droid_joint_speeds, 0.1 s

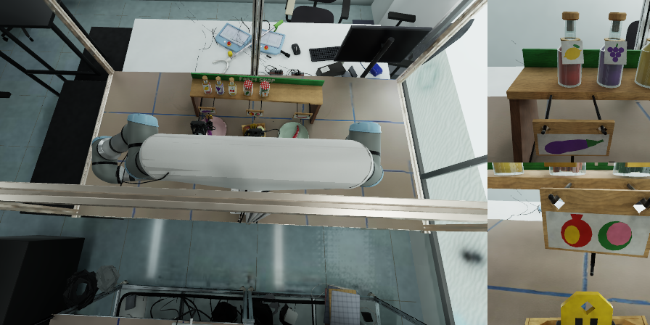R joints 9 -54 89 -64 37 69, 451 -8 121, 87 10 -49, 11 -99 0, 44. L joints -13 -85 -123 -123 -34 -73, 447 321 247, 92 -3 -39, -3 -100 1, 62. Camera -233 23 1540, 29 2 -96, 4 -100 -1

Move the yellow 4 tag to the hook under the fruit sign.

[0.06, 0.03, -0.03, 0.01, 0.06, -0.04, 0.66, 0.00, 0.00, 0.00, 0.00, 0.00, 0.00, 0.29]
